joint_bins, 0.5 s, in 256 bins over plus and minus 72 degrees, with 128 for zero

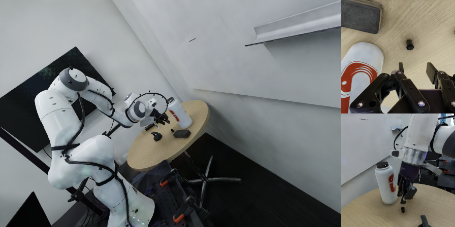R joints 75 28 -17 -127 6 174 15, 527 -352 90, 23 -27 -94, 76 65 0, 45. Camera -626 -282 546, 93 -11 -34, -30 -78 -56

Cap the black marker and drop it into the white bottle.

121 143 135 132 129 139 128 133
